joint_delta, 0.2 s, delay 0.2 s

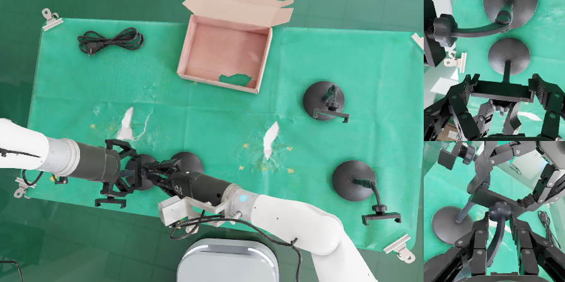R joints 65 -60 -45 70 -66 -52 -29, 428 103 198, 22 90 -37, 84 2 54, 27. L joints -127 77 113 -32 56 90 160, 423 136 195, -14 -19 -97, 99 3 -15, 75. Camera 454 -192 969, 6 18 -98, 2 -98 -18

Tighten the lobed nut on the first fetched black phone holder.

R654439435291540336653485 L500500500500499500500481
